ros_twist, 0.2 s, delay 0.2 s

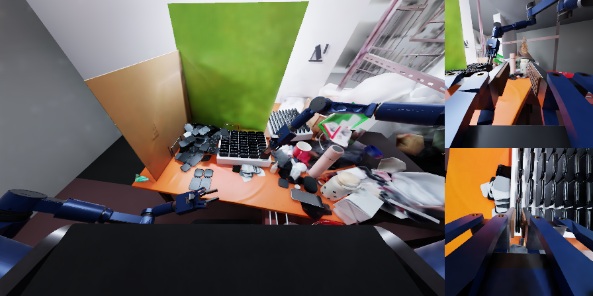R 517 -263 129, 0 43 -90, 100 -8 -3, 7. L 253 35 122, 18 -96 23, -98 -19 0, 30. Base. Camera 21 -1 682, 68 1 -73, 1 -100 0

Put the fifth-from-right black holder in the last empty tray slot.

right_twist: {linear: {x: 0.003, y: 0.000, z: -0.021}, angular: {x: 0.00, y: 0.00, z: 0.00}}
right_gripper: {position: 0.000}
left_twist: {linear: {x: 0.000, y: 0.000, z: 0.000}, angular: {x: 0.00, y: 0.00, z: 0.00}}
left_gripper: {position: 0.030}
cmd_vel: {linear: {x: 0.000, y: 0.000}, angular: {z: 0.00}}
